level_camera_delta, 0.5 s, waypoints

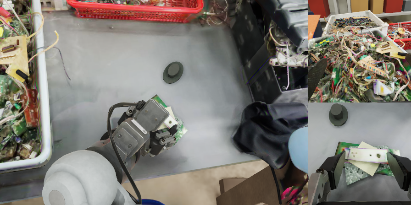R 125 752 286, 49 66 57, 76 0 -65, 60. L -230 573 225, 7 24 97, 100 -2 -6, 100. Camera 772, 13 91 38, 99 -14 0

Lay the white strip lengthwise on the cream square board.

R500504499500500500512
